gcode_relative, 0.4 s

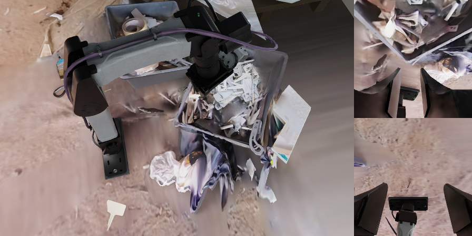R 277 -277 300, 45 0 -89, -2 -100 -2, 87. L 320 282 182, 21 4 -98, 36 -93 4, 29. Camera 198 -13 772, 5 36 -93, 97 -22 -3

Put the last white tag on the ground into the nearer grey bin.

T2 G91 G1 X-36.8 Y-101.9 Z-10.2 A0.6 B1.3 C-25.0 S30.2
